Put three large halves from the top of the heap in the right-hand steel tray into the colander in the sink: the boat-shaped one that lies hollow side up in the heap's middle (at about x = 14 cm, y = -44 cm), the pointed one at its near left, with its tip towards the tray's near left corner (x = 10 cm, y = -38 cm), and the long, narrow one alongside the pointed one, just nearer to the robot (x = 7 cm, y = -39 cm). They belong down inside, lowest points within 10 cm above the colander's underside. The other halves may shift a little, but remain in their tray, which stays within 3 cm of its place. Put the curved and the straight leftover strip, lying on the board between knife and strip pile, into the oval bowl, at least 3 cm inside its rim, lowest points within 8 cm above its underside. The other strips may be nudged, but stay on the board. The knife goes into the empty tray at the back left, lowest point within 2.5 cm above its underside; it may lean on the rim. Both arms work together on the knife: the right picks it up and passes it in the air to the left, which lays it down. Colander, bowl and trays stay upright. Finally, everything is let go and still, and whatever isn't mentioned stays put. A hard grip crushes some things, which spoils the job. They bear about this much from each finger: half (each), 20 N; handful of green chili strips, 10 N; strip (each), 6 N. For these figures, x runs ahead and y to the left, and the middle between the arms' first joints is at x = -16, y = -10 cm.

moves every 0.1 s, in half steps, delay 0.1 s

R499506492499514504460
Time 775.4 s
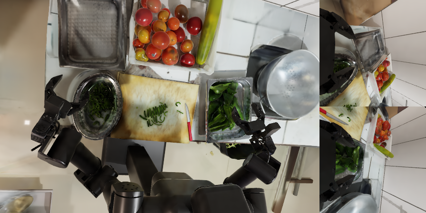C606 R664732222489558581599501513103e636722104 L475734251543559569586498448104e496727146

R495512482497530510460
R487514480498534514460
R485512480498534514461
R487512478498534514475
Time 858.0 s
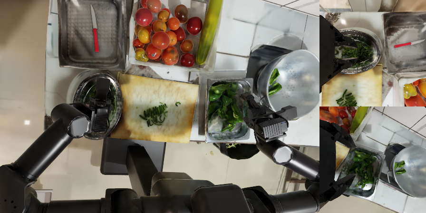C606 R655719219516597519530513406103e699649145 L496751227502599514598501482039e440657168

hold
hold
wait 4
L500510500
L500518500
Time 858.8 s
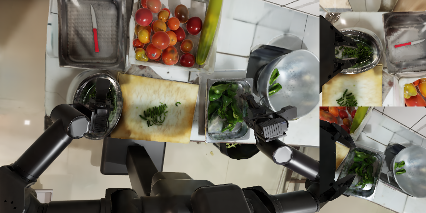C606 R655719219516597519530513406103e699649145 L496752228502599515598500481039e440657168

L500518498
L502518498
L500518500
L500516498
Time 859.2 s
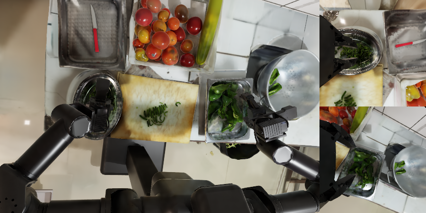C606 R655719219516597519530513406103e699649145 L496755227502599515598500481039e440658168

L500510500
L502508500498500500515
L500506500498500500515
L500504500500500500512
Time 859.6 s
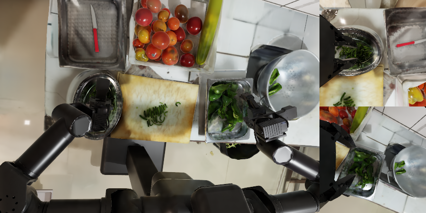C606 R655719219516597519530513406103e699649145 L496756227502599514598500481045e440658169

hold
L502490498
L500480498
L501472504500500500488
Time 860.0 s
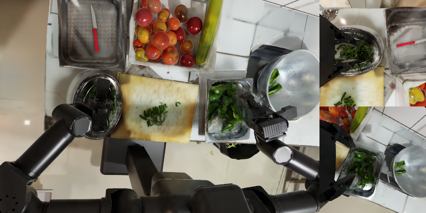C606 R655719219516597519530513406103e699649145 L496755227502599514598500481053e440658169

L501470506500500500488
L499480506502498500491
L499492504
hold
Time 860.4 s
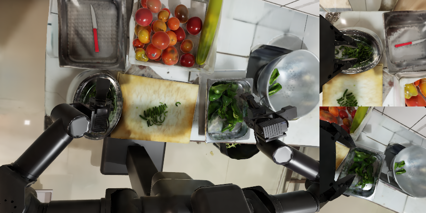C606 R655719219516597519530513406103e699649145 L496751227503599514598500481043e440657168

hold
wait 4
L505498505e501500508
L523498517e508498525
L549498533502500498500e515498550
